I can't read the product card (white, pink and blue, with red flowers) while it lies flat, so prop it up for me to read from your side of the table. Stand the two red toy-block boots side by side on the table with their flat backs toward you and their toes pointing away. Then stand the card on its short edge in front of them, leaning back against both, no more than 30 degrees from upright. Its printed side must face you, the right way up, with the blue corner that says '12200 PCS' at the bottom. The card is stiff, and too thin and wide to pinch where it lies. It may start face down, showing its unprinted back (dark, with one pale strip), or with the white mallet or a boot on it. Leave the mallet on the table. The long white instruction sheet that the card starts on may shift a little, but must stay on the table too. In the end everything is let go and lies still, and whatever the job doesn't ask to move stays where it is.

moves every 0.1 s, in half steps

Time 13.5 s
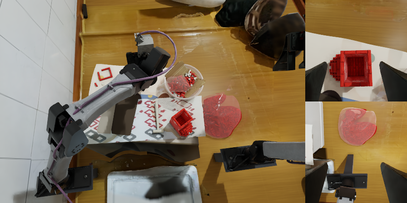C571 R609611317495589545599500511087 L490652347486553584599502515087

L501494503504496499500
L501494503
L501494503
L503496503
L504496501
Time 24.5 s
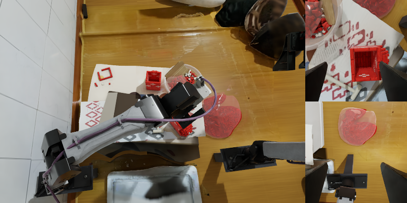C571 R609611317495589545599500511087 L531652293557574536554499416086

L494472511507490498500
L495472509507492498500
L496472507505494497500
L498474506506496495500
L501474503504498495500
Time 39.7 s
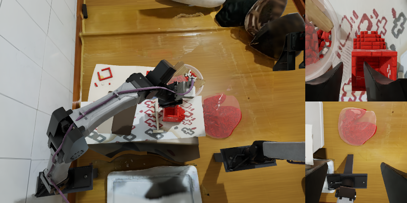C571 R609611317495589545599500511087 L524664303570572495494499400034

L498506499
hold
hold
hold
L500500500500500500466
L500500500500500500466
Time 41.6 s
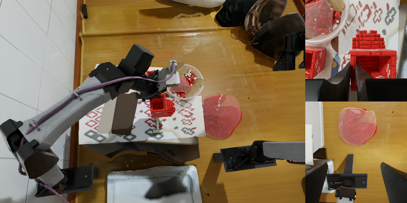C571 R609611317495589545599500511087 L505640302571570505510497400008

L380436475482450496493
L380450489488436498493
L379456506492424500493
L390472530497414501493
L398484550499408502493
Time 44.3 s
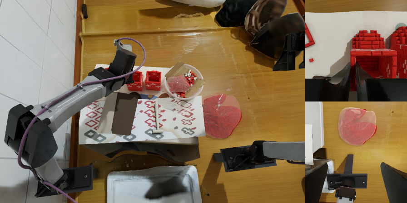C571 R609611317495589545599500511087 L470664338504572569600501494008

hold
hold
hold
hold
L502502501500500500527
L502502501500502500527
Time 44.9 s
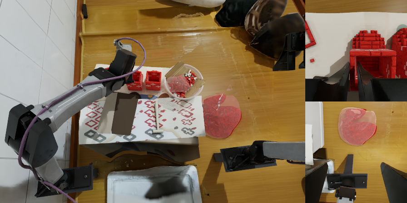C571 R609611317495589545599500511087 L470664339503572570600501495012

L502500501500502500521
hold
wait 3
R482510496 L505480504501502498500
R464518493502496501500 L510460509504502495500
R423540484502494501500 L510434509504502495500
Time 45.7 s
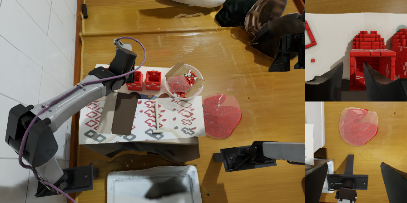C571 R605614317493589545599500514087 L470662339502572569600502495034

R393554473504494501500 L510416509506502495500
R373566464504496501500 L504412501502498494500
R371570464501500503500 L497410495500496494500
R372574466502504501500 L479440479492484493500
R374576469502506501500 L465468466484474491500
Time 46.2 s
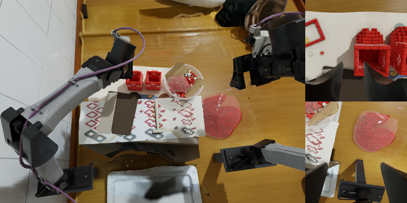C571 R576628311486588545596501529087 L468654336498577564600505497034

R376576467504506501500 L456526459482466490500
R377574472504508501500 L460562462485464487500
R376580474503506499500 L464592461487470489500
R374586475501506496500 L468604463485474493500
R374586473503504497500 L473600466484482499500
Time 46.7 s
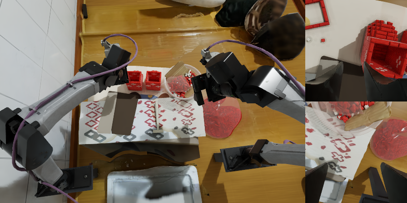C571 R546643305481586547593501536087 L463660333495579561599496514034

R374584475504504499500 L472610464479488506500
R376584474505502497500 L472608462476494509500
R376586474505500497500 L471608457473496512500
R371578476506500500500 L472608456470498514500
R363566482508498502500 L471606457470498514500
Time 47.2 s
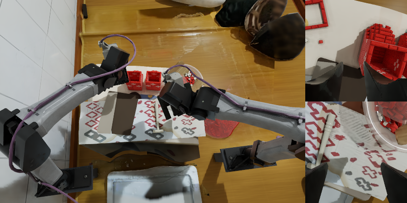C571 R519662298480587546590499543087 L463661334495577563598492517034

R386558489509500505500 L471606457470498514500
R412560493507502504500 L472606456470498514500
R452548500507504504500 L471606457470498514500
R472532504505506504500 L472606456470498514500
R487514502506506502500 L472606456470498516500
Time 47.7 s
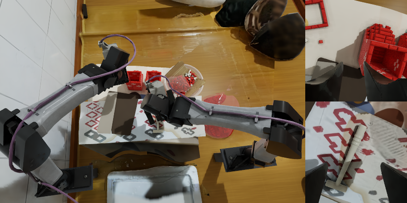C571 R506673297477585547590500544087 L463661334495577563598492517034

R496512501504504499500 L472606456470498516500
R496510499 L471606457470498514500
R496510499 L473606458470498514500
R499512497 L472606456470498516500
R499512497 L471606457470498516500
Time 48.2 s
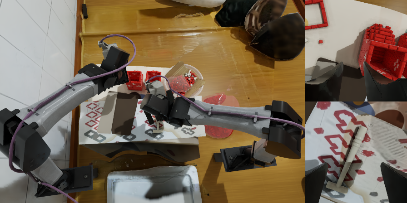C571 R505673297476584548590500544087 L463661334495577563598492517034

R499510497 L471606457470500514500
R501508498 L473606458470500514500
R502504501 L472606456470500516500
L472606456470498516500
L471606457470498516500
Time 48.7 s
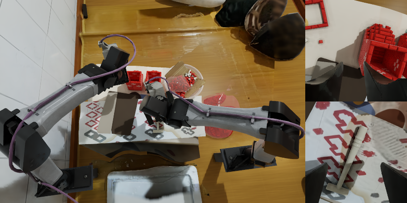C571 R505674297478584549590499543087 L463661334495577563598492517034

L471606457470500516500
L473606458470500514500
R500500500 L500500500500500500500
hold
L498504499
L499504497
L501490503501500498500
L502474507503500497500
L488464505
L477456501
L458468493502508501500
L450474486500516500500
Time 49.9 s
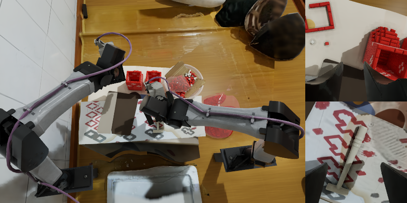C571 R505674297478584549590499543087 L459659335495578563598493518034

L455508475492540506500
L466544468483560514500
L484574464478564516500
L495582463479562514500
L501572471485544508500
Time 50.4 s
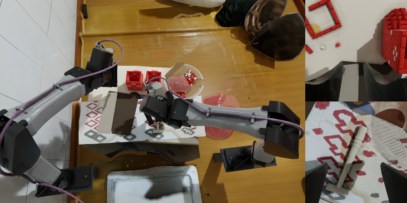C571 R505674297478584549590499543087 L452667332506582557600499490034

L498570472486528506500
L498548474489516503500
L500528481491510501500
L500514485494506500500
L500512487
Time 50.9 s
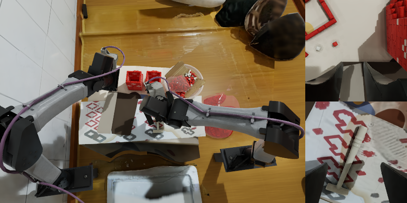C571 R505674297478584549590499543087 L452673330508584554598502482034

L499512489
L499512489
L499512489
L497512489
L498508493
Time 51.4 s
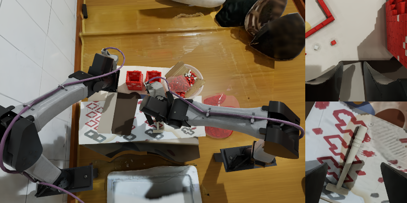C571 R505674297478584549590499543087 L452674329509585552598501481034

L499504496
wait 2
R497504501 L498506499
R497512501 L499512502
R497528503500502500500 L498526506
R496540507 L501536511504500499500
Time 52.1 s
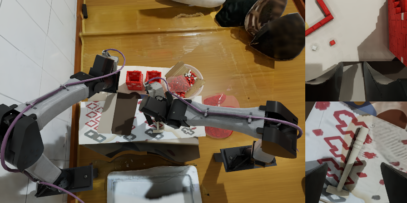C571 R504676297477584549590499543087 L452677329509585552598501481034

R501548504500504500500 L500540508
R510554503 L501538504
R515550500 L499530504
R516546501497504495500 L501524504
R516536501 L499524502
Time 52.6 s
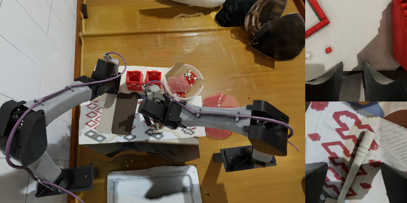C571 R503683298477584549590500543087 L452682331510584554598500481034

R515528500 L497526497
R515524498 L495522494
R515522498 L494518492495498503500
R515522498 L495518488495498503500
R515522498 L495518484495498503500
R515522498 L497518470495498503500
R515522498 L497518457495498503500
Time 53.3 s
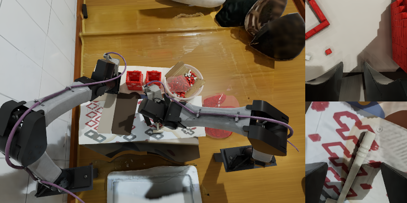C571 R503683298477584550590500543087 L452682331511583555598500481034

R515522498 L498518445493500502500
R515522498 L498518439492498504500
R514520496 L504518434493498502500
R514520496 L507518433493498502500
R514520496 L507518433493500502500
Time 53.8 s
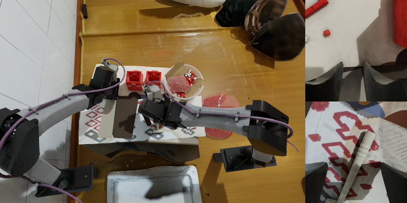C571 R503683298477584550590500543087 L451682323510583556598500482034

R514520496 L508518433493500502500
R514520496 L507518433492500504500
R514520496 L509518432492500504500
R514520496 L507518431493500502500
R514520496 L507518431491500501500
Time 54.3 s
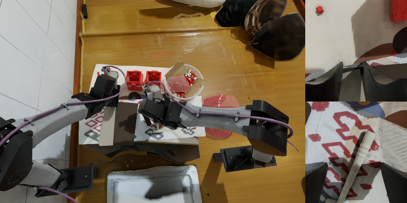C571 R503683298477584550590500543087 L452682316509582556598501482034

R514520496 L505518430491502501500
R514520496 L507516431491502501500
R514520496 L507516433493502502500
R514520496 L506516435493500502500
R514520496 L505516443493500502500
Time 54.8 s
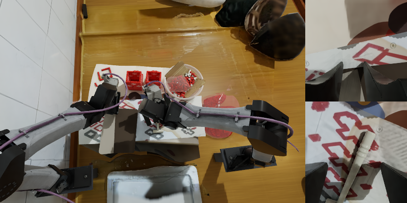C571 R503683298477584550590500543087 L453682307509582556598501482034

R514520496 L505516451493500502500
R514520496 L502516461493502502500
R514520496 L503516465491502501500
R514516496 L502514473491502501500
R514512496 L503514478491504501500
R514500496 L502502486493504502500
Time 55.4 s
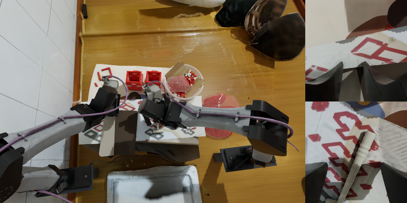C571 R503683298477584550590500543087 L453682305509582556599501483034

R514488496 L502492492491504501500
R514470496 L503472497493502502500
R509452497 L507454504
R504446499 L510446514
R494440505502500507500 L516440524509502492500
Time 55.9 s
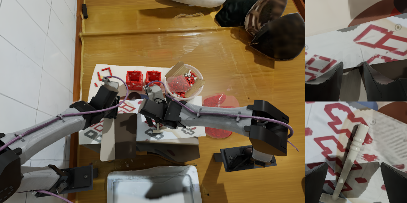C571 R506682296483586548591495542087 L451682300505588548598504481034

R487442507505500510500 L518442529513502492500
R485444508505500512500 L520446529514502490500
R482444509506500514500 L519450527513500492500
R482444509506500514500 L519452527513500492500
R482444509507500513500 L519452527513500492500
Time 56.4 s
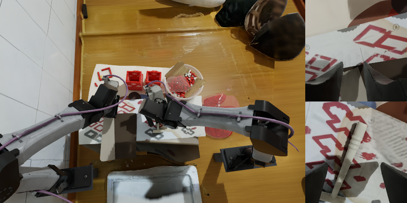C571 R507681296483586548591495542087 L451680301506588548598503481034

R483446507505500512500 L519454527513500492500
R485454508505500510500 L514462521511500493500
R490472505504500508500 L507478511508500496500
R497490503 L501494504
L499498502
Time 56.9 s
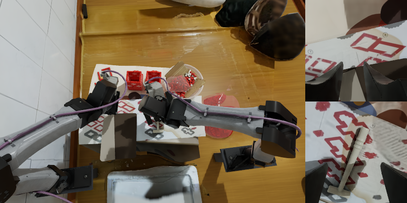C571 R504675297478584549591499541087 L453675304509585552598501481034

hold
hold
R498496493507492498500 L491490501500502492540
R496492486514484496500 L480480502500506485540
R491478470530464493500 L458460501505514470537
R490470446544446487500 L442454492506524460514
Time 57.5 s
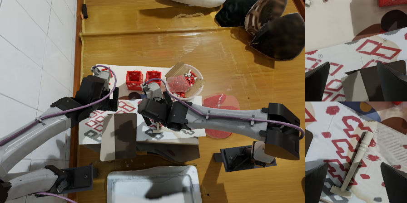C571 R501671296471579554587498550087 L448667308519579558598491481082

R494470431553434479500 L432450483512534456508
R500472433559430472500 L442448478519544454500
R504474440564430470500 L452448474530552459500
R505472443567428469500 L458448472539556464500
R508476442569430467500 L460446473549558471500
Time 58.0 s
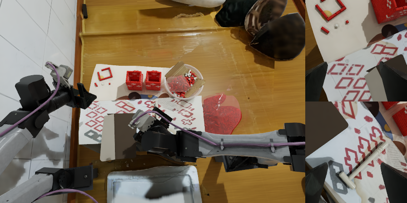C571 R494661281446558562556470577087 L429651311546554570589475461086

R508478442570432465500 L461444471555558478500
R506500441572440464500 L463444472561558486500
R504518440573448467500 L465442472565558493500
R507540444573458467500 L482460469554550496500
R509558446574466465500 L496478467539544497500
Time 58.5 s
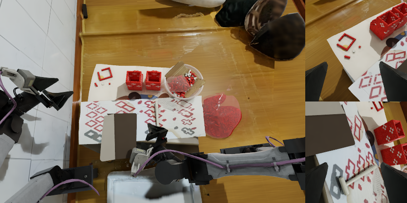C571 R489655267426532559529436571087 L415634312564519574576499435086

R512578449573472462500 L514504469514532494500
R515584452573476460500 L519518474502522494500
R513580452573476462500 L517528480494516494500
R511576453572476464500 L511532485492510493500
R511580453572476464500 L510532488492508493500
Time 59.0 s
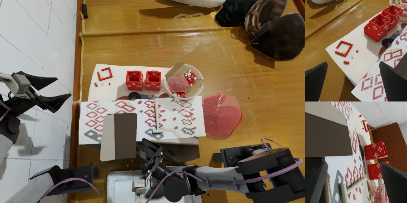C571 R486662256418512556516411543087 L416632310571514569569504428086

R509582452570476463500 L507532490490506493500
R505592464560482464500 L507528492489504494500
R501598475548486469500 L504516493495502496500
R498584487533490477500 L501508496
R495566490520492483500 L501504498
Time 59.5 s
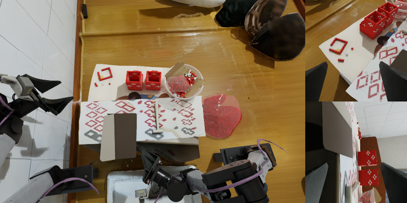C571 R485674251415506553503401517087 L417635309573514567567500426086

R497542491510492488500
R499532491507494492500
R500528492504494493500
R502530492502494492500
R502532492502494492500
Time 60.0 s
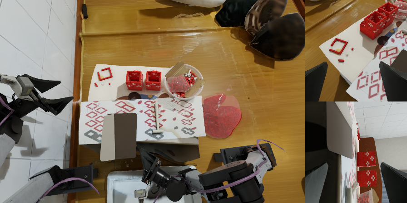C571 R484675251415506552502401514087 L417635309573514567567500426086

R502532492502494492500
R502526492502494494500
R502514494501496496500
R502506494
R503504497
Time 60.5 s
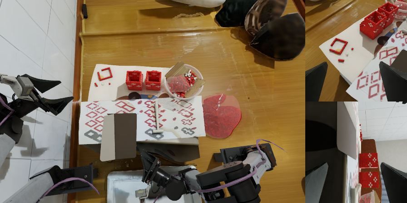C571 R484678250414508551499401513087 L417635309573514567567500426086

R503506497
R503504499
R503504499
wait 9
R494500505
R489500507
R474500517
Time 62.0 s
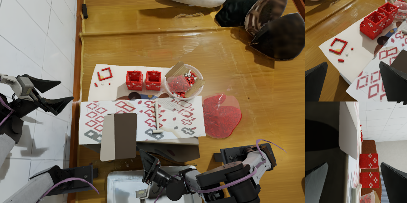C571 R484679250414508550498401513087 L417635309573514567567500426086

R459500525
R444494531
R440490538
R450490532
R461490523
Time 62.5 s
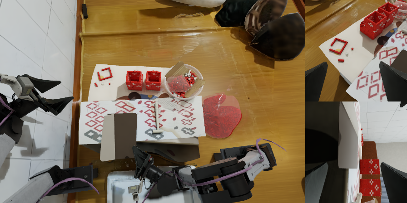C571 R477680254414509550497401513087 L417635309573514567567500426086

R472492516
R479490512
R483490514
R487490515
R487490515
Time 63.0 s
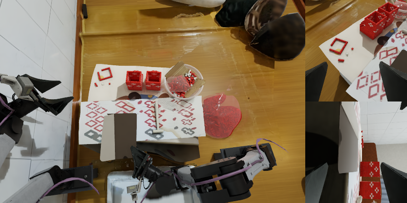C571 R475680254413509549497401513087 L417635309573514567567500426086

R487490515
R490492512
R494496506
hold
hold
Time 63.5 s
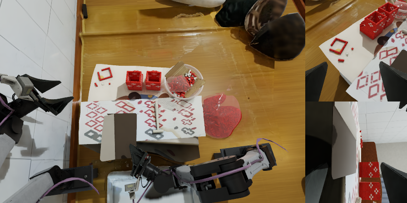C571 R474679255414508550498401513087 L417635309573514567567500426086

hold
hold
R500500500500500500460
R500500500500500500460
R500500500500500500460
R500500500500500500460
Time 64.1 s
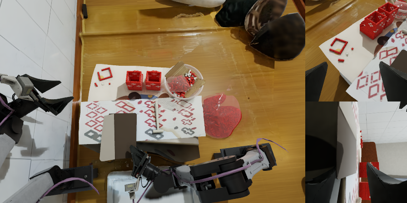C571 R474679255414508550498401513030 L417635309573514567567500426086

R500500500500500500460
R500500500500500500480
hold
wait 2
R494486498497500503498
R488470498498502508498
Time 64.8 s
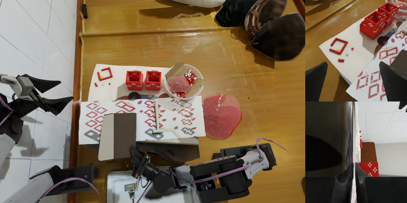C571 R473679255414508550498401512002 L417635309573514567567500426086

R490448499496500507498
R494426500496500507498
R504402520488498505498
R517384539479494506498
R533372569464492508498
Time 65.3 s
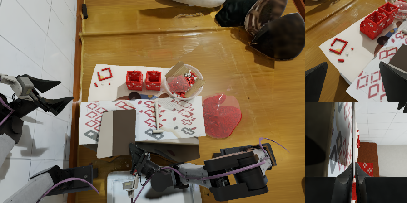C571 R474669260414516549491402517002 L417635309573514567567500426086

R541372582453490508498
R544376585441488509498
R542380578434488509498
R538386571427488511498
R532386565425490512498
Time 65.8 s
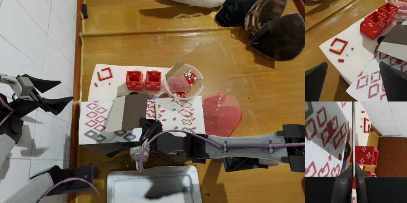C571 R486652283419542540482416551003 L417635309573514567567500426086

R520370563421494519498
R519358560417496522498
R518366562412500525498
R520378563410502526498
R523424566404506526498
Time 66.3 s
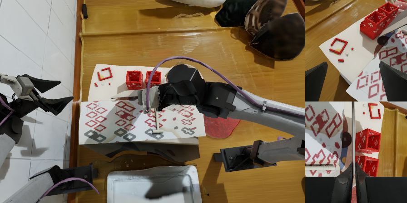C571 R495632305419555522493454589003 L417635309573514567567500426086

R523476568396508524498
R524532564393506519498
R521546559398506518498
R510532541425500518498
R500514527450496518498
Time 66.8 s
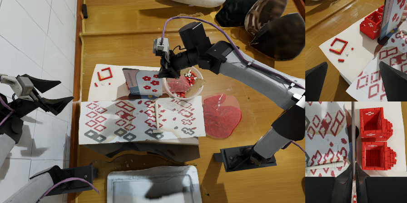C571 R503641325417555499508513599003 L417635309573514567567500426086

R491496510474492515498
R487490500488492513498
R488486492495492509498
R491486495498494508498
R492484498500496506498
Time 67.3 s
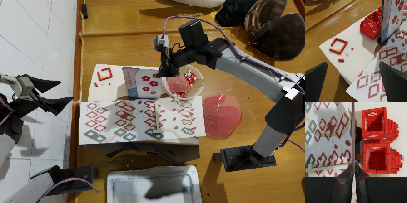C571 R502643326415552493505521598003 L417635309573514567567500426086

R494486498501496504498
R494486498501496504498
R494486498
R497490497
R499496497
